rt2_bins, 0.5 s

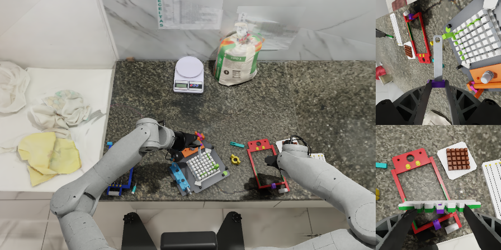R 408 -389 157, 32 -18 -93, -20 -97 12, 67. L 471 -55 196, 17 -71 -69, 8 71 -70, 23. Camera 8 12 1236, 47 -2 -88, -2 -100 2

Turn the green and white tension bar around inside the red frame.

0 127 139 155 96 89 188 66 128 128 128 128 128 128 221
